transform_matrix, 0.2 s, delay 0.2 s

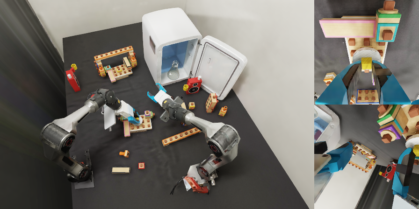R 441 -57 135, 75 29 -60, -60 67 -43, 55. L 278 41 81, 4 -34 -94, 99 12 0, 19. Camera -191 -45 1030, 51 -3 -86, -3 -100 1
right matrix: -0.280 -0.600 0.749 0.441 -0.682 0.674 0.285 -0.057 -0.676 -0.431 -0.598 0.135; gripper: 0.055
left matrix: -0.112 0.993 0.042 0.278 0.932 0.119 -0.342 0.041 -0.344 0.001 -0.939 0.081; gripper: 0.019

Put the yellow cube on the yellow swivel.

right matrix: -0.279 -0.601 0.749 0.441 -0.683 0.673 0.285 -0.057 -0.675 -0.432 -0.598 0.135
left matrix: -0.111 0.993 0.037 0.278 0.935 0.117 -0.336 0.040 -0.338 -0.003 -0.941 0.075; gripper: 0.000
